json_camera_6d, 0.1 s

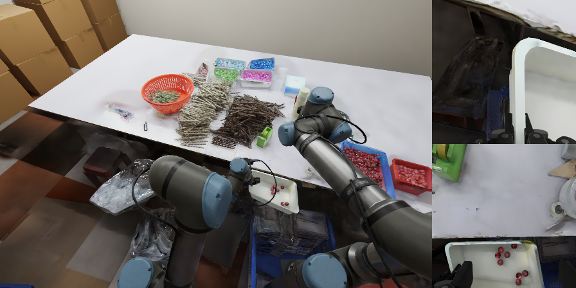R 375 4 947, 6 54 84, 94 25 -23, 87. L 190 224 1128, 32 41 85, 95 -10 -30, 11. Camera 987, -2 -64 -76
{"right": {"position": [0.375, 0.004, 0.947], "rotation": [0.335, -0.805, 0.490, 0.940, 0.250, -0.232], "gripper": 0.087}, "left": {"position": [0.190, 0.224, 1.128], "rotation": [0.043, -0.905, 0.423, 0.948, -0.097, -0.303], "gripper": 0.011}}

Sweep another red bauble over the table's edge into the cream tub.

{"right": {"position": [0.375, 0.004, 0.947], "rotation": [0.333, -0.805, 0.490, 0.941, 0.249, -0.231], "gripper": 0.087}, "left": {"position": [0.191, 0.178, 1.083], "rotation": [0.044, -0.907, 0.418, 0.947, -0.096, -0.307], "gripper": 0.000}}
